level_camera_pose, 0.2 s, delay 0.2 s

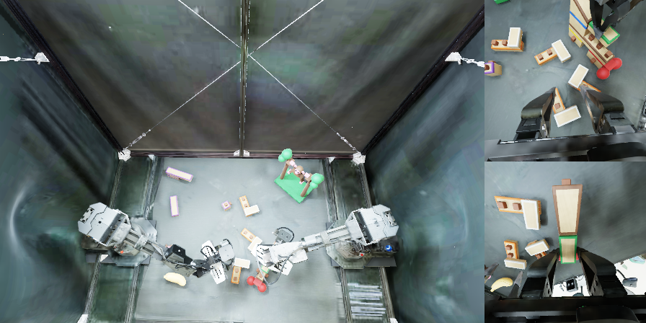R 116 1143 126, -1 100 -1, 85 0 -52, 30. L -36 1146 151, 58 77 27, 42 0 -91, 46. Camera 1241, 1 89 45, 100 -2 0
R529786282499600499585500448030 L491787288558577527542500409046

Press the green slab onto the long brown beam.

R529788282499600499586500448000
